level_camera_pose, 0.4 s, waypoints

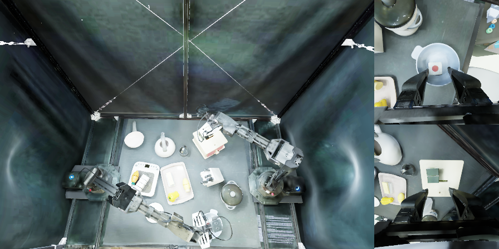R 135 1051 457, -7 99 11, 84 0 54, 54. L 115 1177 0, 48 87 13, 28 -1 -96, 50. Camera 1237, 1 90 44, 100 -1 0
R534763364493599511584500554054 L529794250548587513528499404050

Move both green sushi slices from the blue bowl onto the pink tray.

R528761368497600504584501555056 L529798252546588515529501404051
